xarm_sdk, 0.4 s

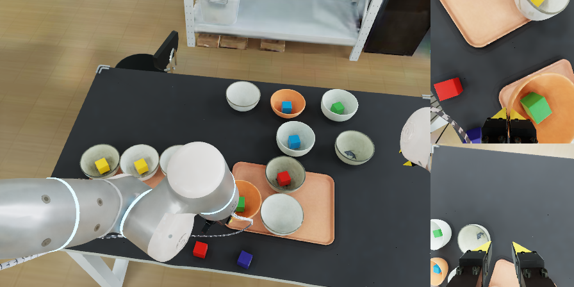R 648 -433 177, 25 6 -97, -93 -25 -26, 25. L 468 -2 86, 26 -12 -96, 87 -41 28, 5. Camera 89 -15 940, 57 7 -82, 13 -99 0
right.set_servo_cartesian([648.5, -432.8, 177.4, -165.2, -0.2, -74.9])
right.set_gripper_position(253)
left.set_servo_cartesian([467.7, -2.1, 86.2, 163.6, -0.2, 64.9])
left.set_gripper_position(51)

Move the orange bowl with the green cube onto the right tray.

right.set_servo_cartesian([648.6, -432.8, 177.6, -165.1, -0.3, -74.8])
right.set_gripper_position(249)
left.set_servo_cartesian([467.8, -3.2, 62.8, 163.1, -0.1, 65.1])
left.set_gripper_position(0)
